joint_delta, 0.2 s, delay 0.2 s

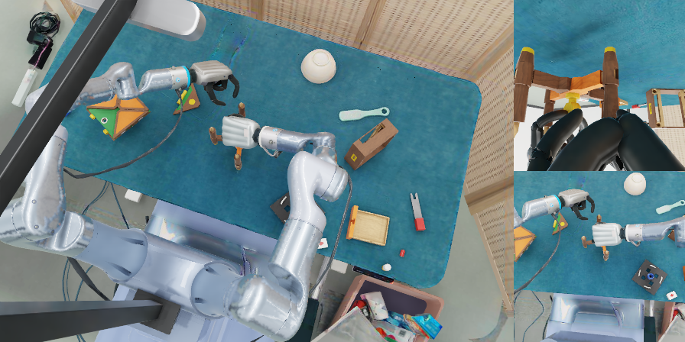R joints 83 -93 -22 -46 -114 64 -2, 422 8 118, 16 6 -98, -32 95 0, 15, tips -19 92 112, -40 105 142, -39 76 93, -50 75 74, -64 75 60. L joints -67 -86 -4 -49 109 30 -66, 506 73 135, -37 -67 -64, 88 -47 -1, 32, tips 12 93 122, 34 117 149, 30 72 85, 43 78 70, 57 75 56. Camera 7 -193 1224, 28 10 -95, 34 -94 0

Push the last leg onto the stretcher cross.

R500500500500500500500485t500500500i500500500 L490473492521492485508506t500500499i500500500r500500500
